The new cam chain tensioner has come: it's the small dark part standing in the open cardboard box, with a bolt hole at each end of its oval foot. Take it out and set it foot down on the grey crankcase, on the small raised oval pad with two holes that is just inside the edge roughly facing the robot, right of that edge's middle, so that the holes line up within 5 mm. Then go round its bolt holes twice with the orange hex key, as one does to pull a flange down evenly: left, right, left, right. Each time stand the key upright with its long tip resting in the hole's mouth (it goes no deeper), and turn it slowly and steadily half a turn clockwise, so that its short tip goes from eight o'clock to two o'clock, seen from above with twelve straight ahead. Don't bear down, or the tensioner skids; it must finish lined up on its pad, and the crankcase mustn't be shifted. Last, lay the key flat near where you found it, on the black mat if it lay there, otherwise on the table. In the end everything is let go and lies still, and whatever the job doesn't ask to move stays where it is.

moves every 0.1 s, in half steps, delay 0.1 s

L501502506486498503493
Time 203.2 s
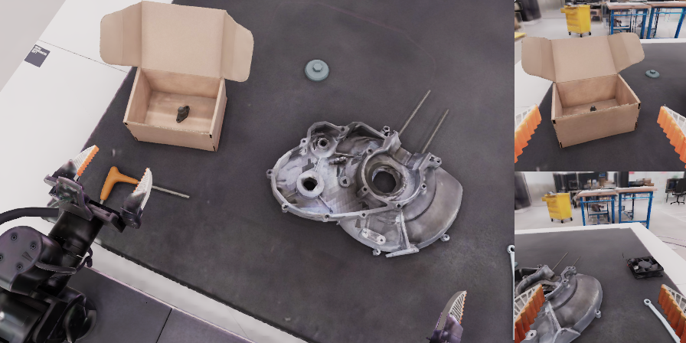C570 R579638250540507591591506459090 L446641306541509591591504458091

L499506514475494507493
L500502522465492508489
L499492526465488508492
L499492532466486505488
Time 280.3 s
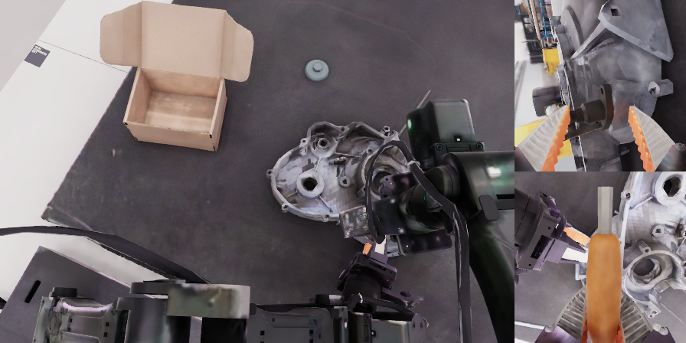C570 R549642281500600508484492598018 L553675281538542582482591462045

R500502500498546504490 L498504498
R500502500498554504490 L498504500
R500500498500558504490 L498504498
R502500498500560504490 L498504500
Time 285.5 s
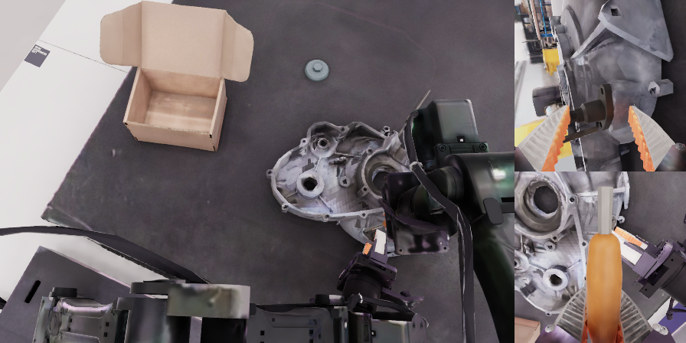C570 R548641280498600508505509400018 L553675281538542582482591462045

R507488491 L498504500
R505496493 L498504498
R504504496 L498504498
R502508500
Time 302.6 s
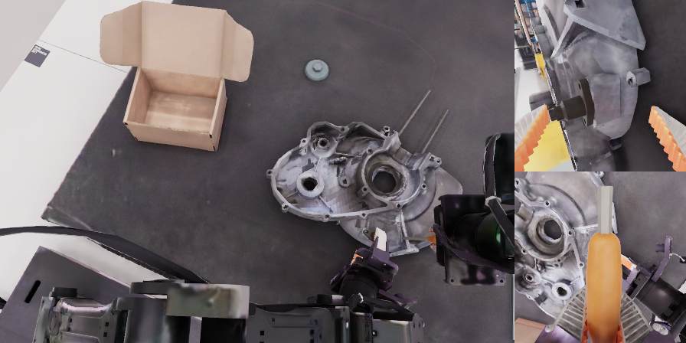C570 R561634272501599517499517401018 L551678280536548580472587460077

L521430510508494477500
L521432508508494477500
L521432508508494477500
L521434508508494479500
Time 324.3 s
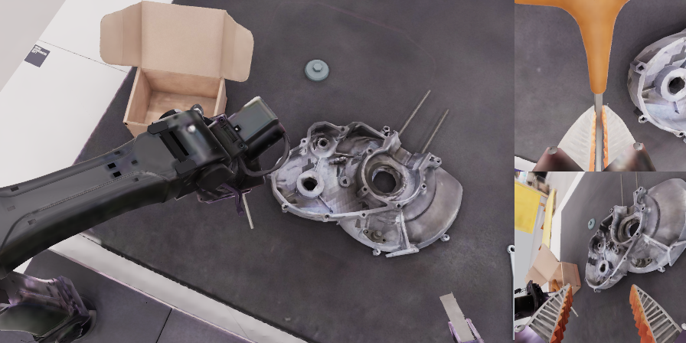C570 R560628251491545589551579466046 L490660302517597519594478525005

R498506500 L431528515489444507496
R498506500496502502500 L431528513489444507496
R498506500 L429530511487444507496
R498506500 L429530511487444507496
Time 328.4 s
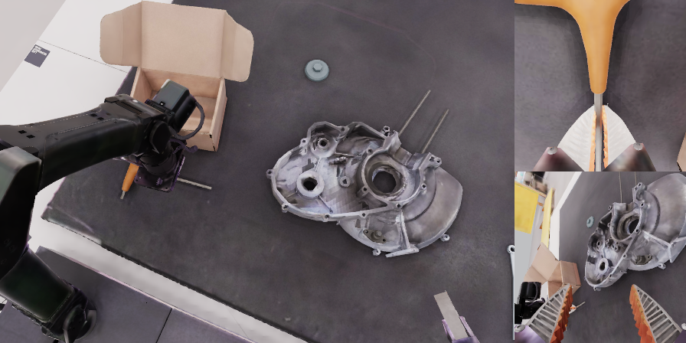C570 R559629251491546588550579465046 L455687311500600502526498596007

L500500500500500500517
hold
L498454496
L495408490
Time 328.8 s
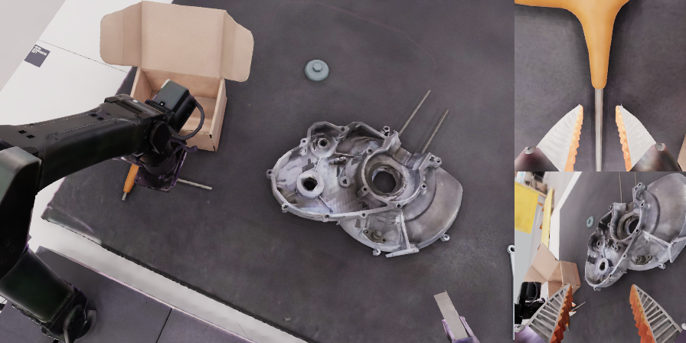C570 R559629251491546588550579465046 L455687311500600501526499596026

L490366483
L492336483508500495500
L490380481
L490434479
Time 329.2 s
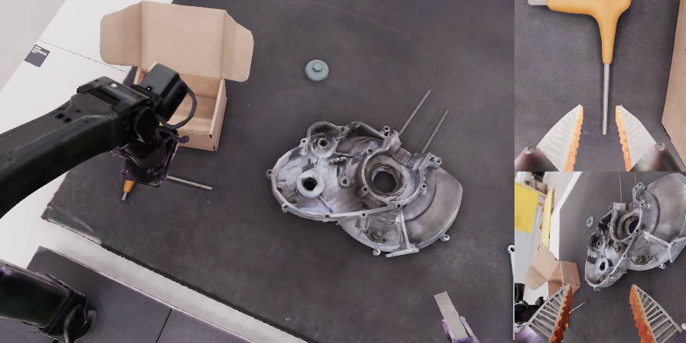C570 R559629251491546588550579465046 L454673310500600503526497596026

L492476485
L497486494
L502486502
L505486506
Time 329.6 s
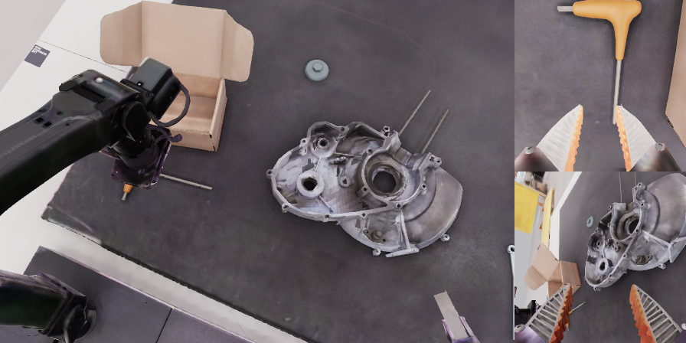C570 R559629251491546588550579465046 L453666306499600500526500596026

L505486508
L505488510
L505490508
L505492506
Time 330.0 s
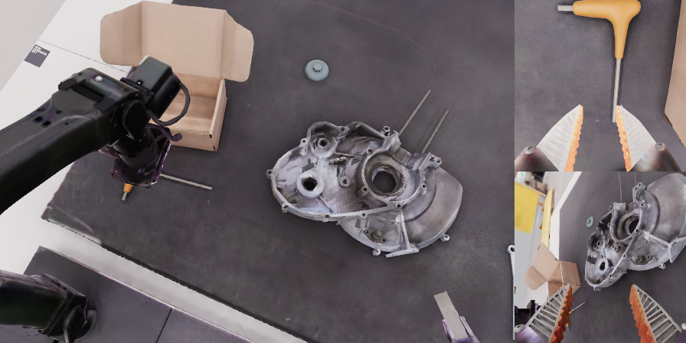C570 R559629251491546588550579465046 L453666306499600501526500596026

L502494504
L502496504
hold
hold
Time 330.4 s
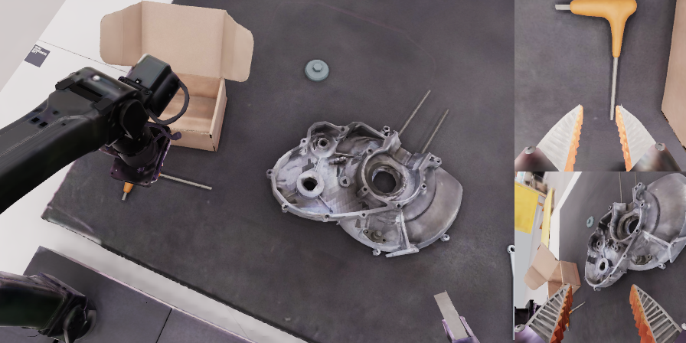C570 R559629251491546588550579465046 L453665307500600502526498596026

hold
hold
hold
hold
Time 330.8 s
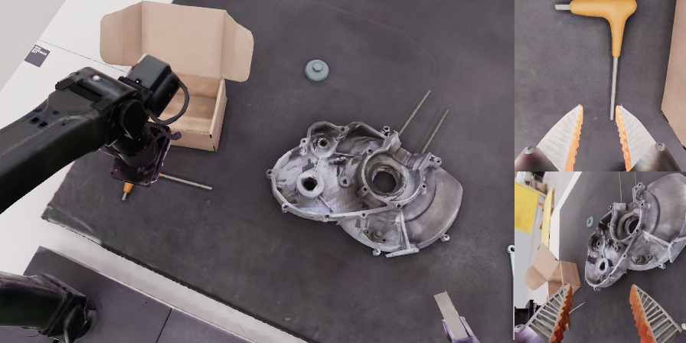C570 R559629251491546588550579465046 L453665307500600502526498596026

hold
hold
hold
hold
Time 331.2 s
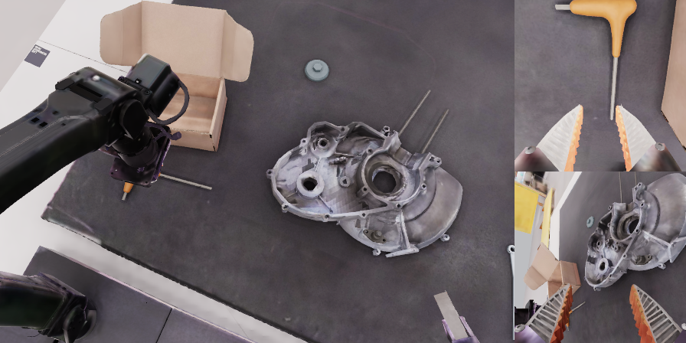C570 R559629251491546588550579465046 L453665307500600502526498596026

hold
hold
hold
hold
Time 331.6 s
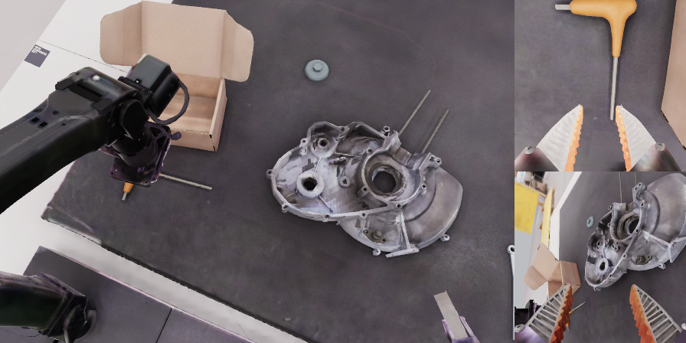C570 R559629251491546588550579465046 L453665307500600502526498596026

done
